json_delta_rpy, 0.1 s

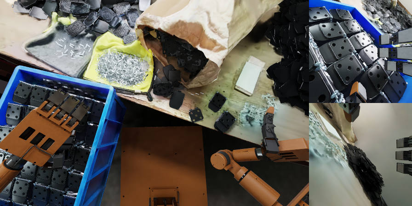R 319 -437 103, 93 -1 -38, 2 100 1, 114, tips -129 -30 147, -227 -163 110, -205 -195 107, -177 -221 95. L 297 376 80, 15 36 -92, 98 9 19, 67, tips -131 52 135, -170 139 120, -134 157 128, -107 180 117. Camera 271 62 636, 17 -1 -98, -2 -100 1

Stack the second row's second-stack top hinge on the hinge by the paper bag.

{"left": {"position": {"x": 0.2, "y": 0.0, "z": 2.2}, "rotation": {"roll": 0.0, "pitch": -0.3, "yaw": 0.1}, "grip": 0.54}}
